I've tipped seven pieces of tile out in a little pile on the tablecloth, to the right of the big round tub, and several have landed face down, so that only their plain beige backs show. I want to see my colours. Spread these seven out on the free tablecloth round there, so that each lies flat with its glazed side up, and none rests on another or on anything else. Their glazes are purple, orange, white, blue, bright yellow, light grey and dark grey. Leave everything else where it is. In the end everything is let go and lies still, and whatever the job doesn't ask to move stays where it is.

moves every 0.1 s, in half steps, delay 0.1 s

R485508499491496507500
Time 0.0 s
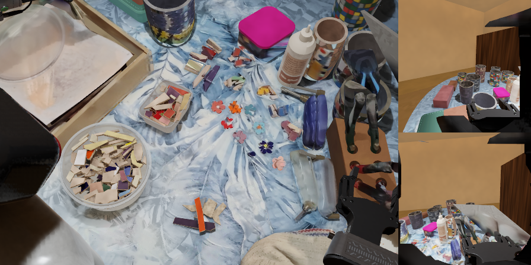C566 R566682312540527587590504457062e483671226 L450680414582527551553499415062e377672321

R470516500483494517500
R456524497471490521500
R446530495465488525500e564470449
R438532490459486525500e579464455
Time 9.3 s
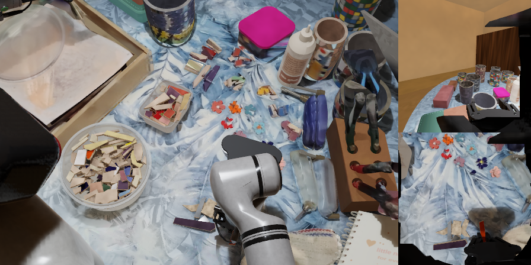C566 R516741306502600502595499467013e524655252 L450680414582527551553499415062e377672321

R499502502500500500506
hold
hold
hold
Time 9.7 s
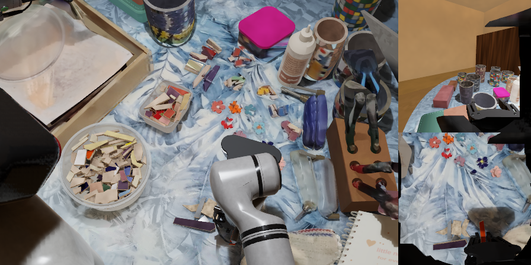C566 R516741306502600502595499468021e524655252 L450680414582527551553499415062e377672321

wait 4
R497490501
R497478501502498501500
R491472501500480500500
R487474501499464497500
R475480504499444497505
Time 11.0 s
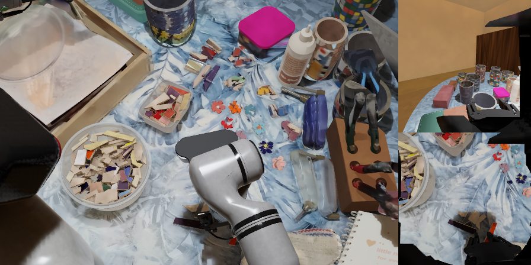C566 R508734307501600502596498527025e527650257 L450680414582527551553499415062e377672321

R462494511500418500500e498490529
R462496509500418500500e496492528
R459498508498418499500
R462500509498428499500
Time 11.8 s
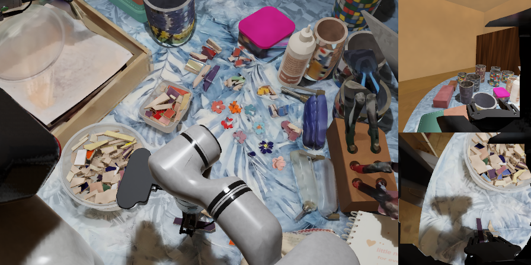C566 R495733309500600500526500597025e527645268 L450680414582527551553499415062e377672321

R495504502
hold
hold
hold
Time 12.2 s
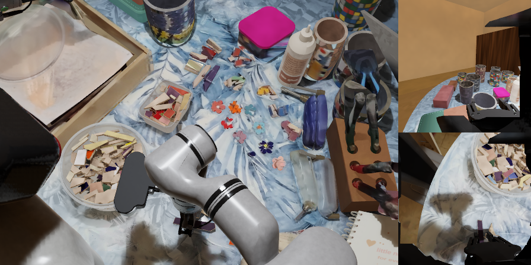C566 R494734309500600500521500598025e526645269 L450680414582527551553499415062e377672321

R493508502
R489516500
R487520500
R489522500
R494522500
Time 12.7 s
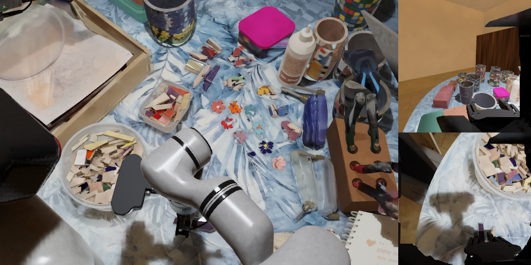C566 R492737309500600500521500598025e525646269 L450680414582527551553499415062e377672321

R496520500
R498514499500500500495
R498508499500500500495
R498506499500500500492
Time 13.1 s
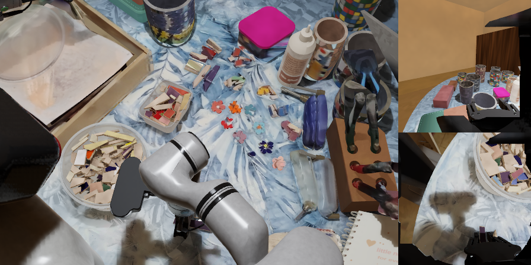C566 R491740309500600500521500598022e524648269 L450680414582527551553499415062e377672321

R498508499500500500495
R498506499500500500492
R501504498500500500492
R501504498500500500493
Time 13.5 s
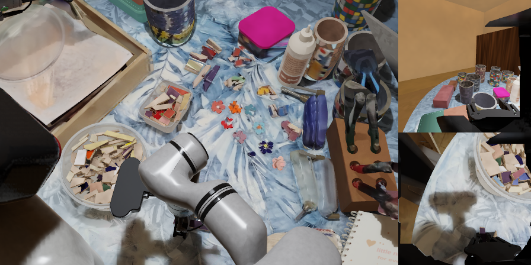C566 R491741309500600500521500598014e523648269 L450680414582527551553499415062e377672321

R501502498500500500494
R501502498500500500495
R501502498500500500495
R501492498500500500506
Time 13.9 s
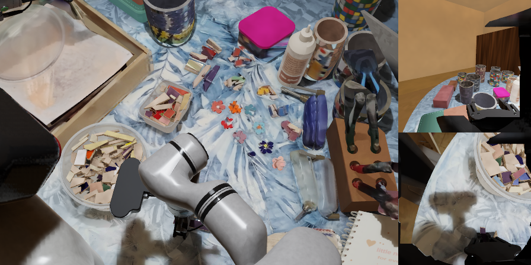C566 R491741309500600500521500598013e524648269 L450680414582527551553499415062e377672321

R501482498
R503468499
R504462500
R504476500
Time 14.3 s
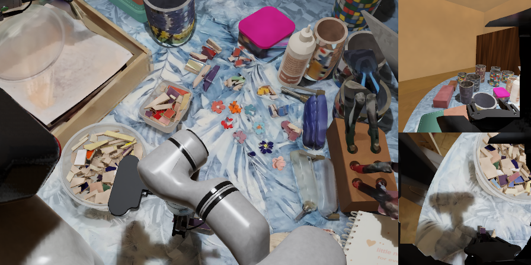C566 R491737309500600500521500598013e524647269 L450680414582527551553499415062e377672321

R503492499
hold
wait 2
R501496485500500504500
R502494473502500507500
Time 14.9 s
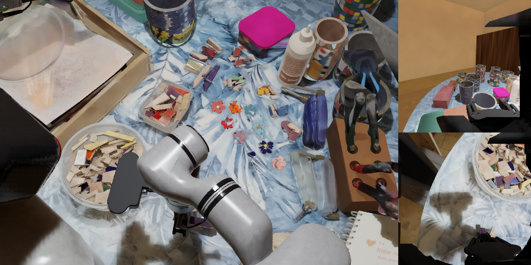C566 R491734309500600501521499598013e526646269 L450680414582527551553499415062e377672321

R505508457503502510500
R504522450502500511500
R508530462499502508500
R506526485
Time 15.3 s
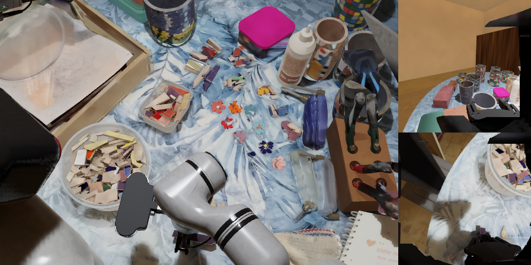C566 R491737301493600502520500598013e529647260 L450680414582527551553499415062e377672321

R501520498
R498516499
R499510502502498501514
R500504500502500501510
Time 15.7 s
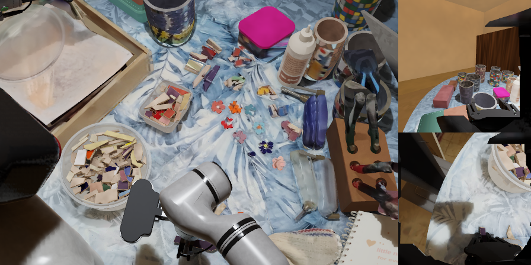C566 R491740300492600502521500598015e529648257 L450680414582527551553499415062e377672321

R501502498500500500506
R502500501
hold
hold
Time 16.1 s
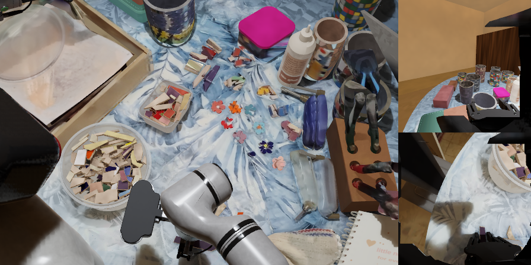C566 R491740300492600502521500598023e529648257 L450680414582527551553499415062e377672321

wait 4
R500488500502498501500
R502476501502496501500
R507474505505476504500
R510478508511456506500
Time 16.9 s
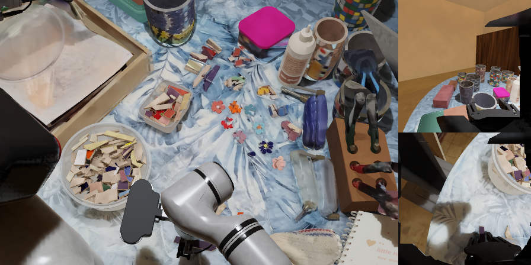C566 R491738300490600503516499599023e530646256 L450680414582527551553499415062e377672321

R514482514517440511521
R515484518521428512521
R519488518526426510514
R517488517530424511500
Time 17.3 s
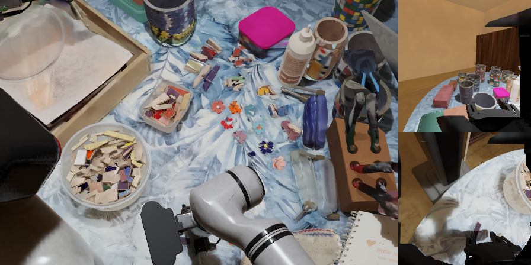C566 R493734303480598509467485593042e535640252 L450680414582527551553499415062e377672321

R518492515533424508500
R516492519536426507500e504494465
R515494518537426505500
R513494518539428504500
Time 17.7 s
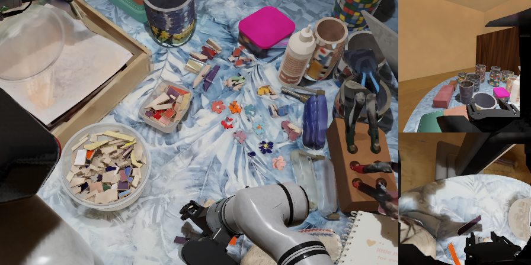C566 R496732307467593517423463551043e538636245 L450680414582527551553499415062e377672321

R513494518542428503500
R513496518544430502500
R508496518547432500500
R505498515549432499500
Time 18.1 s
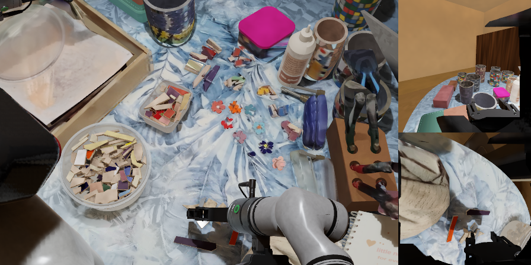C566 R499731311455586525410457488043e536639242 L450680414582527551553499415062e377672321

R506498517552434498500
R504498517552436498500
R503500516551444495500
R501502515549450495500e476534523
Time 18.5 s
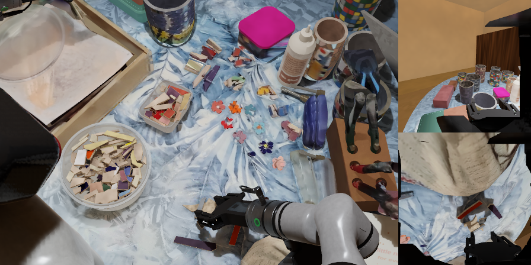C566 R502731315444577532430477433043e533645242 L450680414582527551553499415062e377672321

R500506513537462497500
R497510507529472498500
R495504507515484499500
R497500503
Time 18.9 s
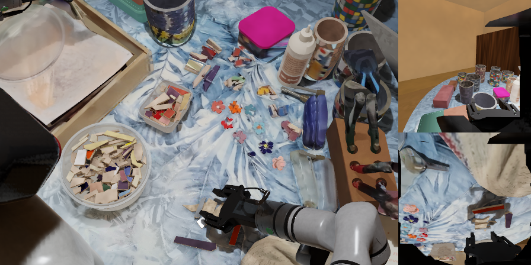C566 R503732317438570535450499414043e530649247 L450680414582527551553499415062e377672321

R497498503
hold
hold
R499508497500502500500
R499514497
